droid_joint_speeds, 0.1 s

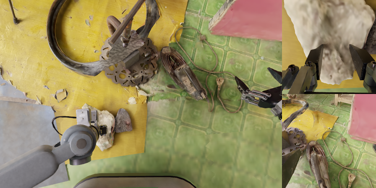R joints -104 45 55 125 46 -35 -7, 415 -336 374, 77 21 -60, 26 -97 0, 101. L joints 48 -45 38 -104 -108 21 -65, 236 155 66, 5 -1 -100, 10 -99 1, 40. Camera 298 3 909, 10 -3 -99, 0 -100 3

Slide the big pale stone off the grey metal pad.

[0.00, 0.00, 0.00, 0.00, 0.00, 0.00, 0.00, 0.00, -0.01, 0.00, -0.02, 0.01, -0.09, 0.00, 0.01, 0.20]
